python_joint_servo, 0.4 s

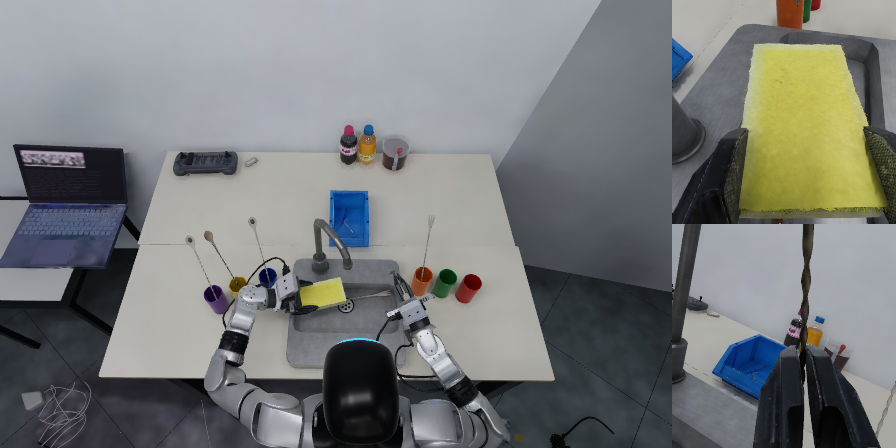R joints -6 -44 14 -34 19 4 -10, 326 -111 206, 90 39 18, 31 -89 34, 5. L joints -37 51 -19 10 -34 13 -66, 316 98 117, 22 -90 -38, -97 -24 0, 58. Camera -86 32 1086, 54 1 -84, 0 -100 -1
right.servo_j([-0.100, -0.769, 0.251, -0.588, 0.338, 0.078, -0.183])
right.gripper.move(0.005)
left.servo_j([-0.641, 0.889, -0.329, 0.179, -0.587, 0.228, -1.154])
left.gripper.move(0.058)

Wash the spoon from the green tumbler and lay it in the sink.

right.servo_j([-0.315, -1.030, 0.471, -0.631, -0.205, 0.432, -0.122])
right.gripper.move(0.000)
left.servo_j([-0.641, 0.891, -0.329, 0.179, -0.587, 0.228, -1.155])
left.gripper.move(0.035)
